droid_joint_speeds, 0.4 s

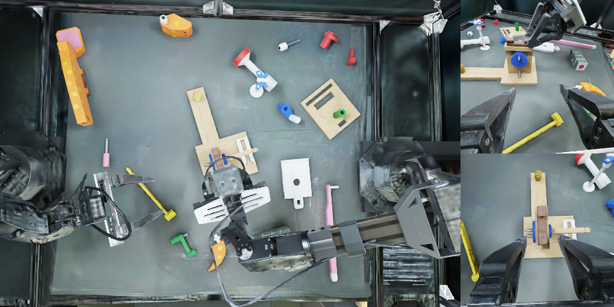R joints 18 19 5 -47 73 109, 7 -13 133, 67 22 -71, 31 -95 0, 43. L joints -38 -8 67 -64 -58 20, -47 133 130, 24 -93 -29, -95 -28 13, 63. Camera 10 10 846, 5 -6 -100, 1 -100 6

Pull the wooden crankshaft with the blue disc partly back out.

[0.00, 0.00, 0.00, 0.00, 0.00, 0.00, 0.33, 0.55, 0.49, -0.21, 0.64, -0.08, -0.22, 0.00]
